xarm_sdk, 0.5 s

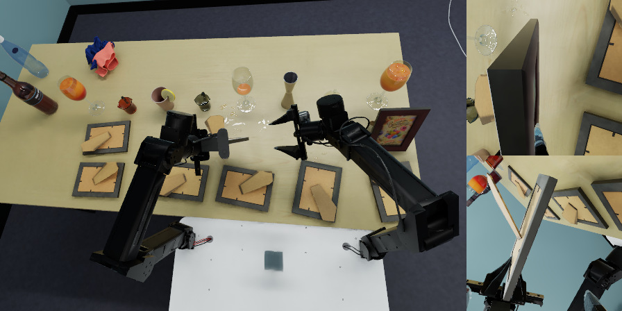R 309 -1 200, 6 92 -38, -74 -22 -64, 74. L 279 198 220, 43 -25 -87, -90 -6 -43, 13. Camera -14 11 943, 33 14 -93, 5 -99 -13
right.set_servo_cartesian([308.6, -0.5, 200.3, -120.8, 42.2, -25.3])
right.set_gripper_position(713)
left.set_servo_cartesian([278.5, 198.0, 220.1, -153.5, -14.7, -93.5])
left.set_gripper_position(123)

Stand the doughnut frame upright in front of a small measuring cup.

right.set_servo_cartesian([281.8, -15.8, 188.9, -114.8, 24.5, -5.6])
right.set_gripper_position(716)
left.set_servo_cartesian([256.4, 272.3, 217.5, -169.3, -1.2, -90.8])
left.set_gripper_position(0)
